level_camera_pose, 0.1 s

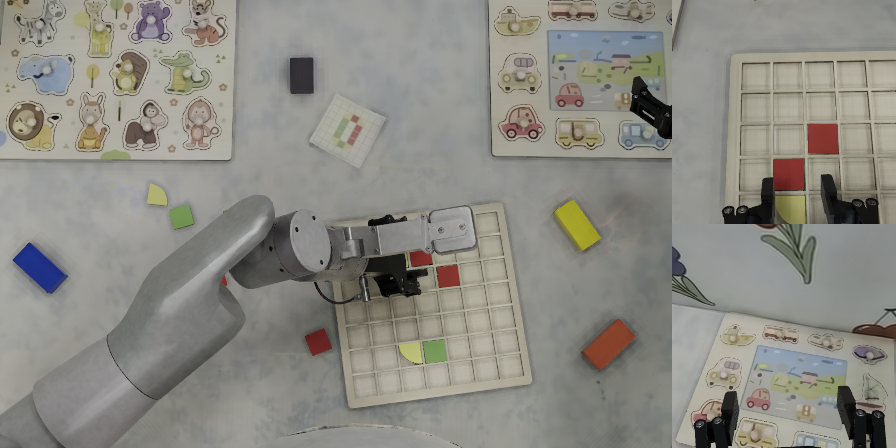R 352 817 304, -20 55 81, 97 1 24, 71. L 89 971 146, 57 82 10, 17 1 -99, 33. Camera 1019, 0 98 19, 100 0 0
R588704326480555581597501524071 L522743286557582510517501401033

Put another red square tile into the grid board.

L511741276556582515526500403033
